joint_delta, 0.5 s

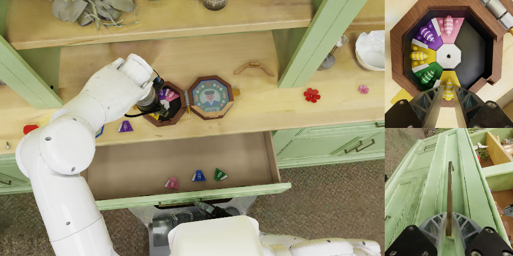R joints -95 -49 12 -78 -53 6 -48, 216 -1 66, 63 75 -19, 29 0 96, 9. L joints -21 -76 57 -69 -115 47 -17, 528 124 242, 10 -9 -99, -67 -74 0, 13. Camera 89 35 1233, 34 -4 -94, -11 -99 0

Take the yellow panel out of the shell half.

R498502498499498498497491 L447523567516284540614487
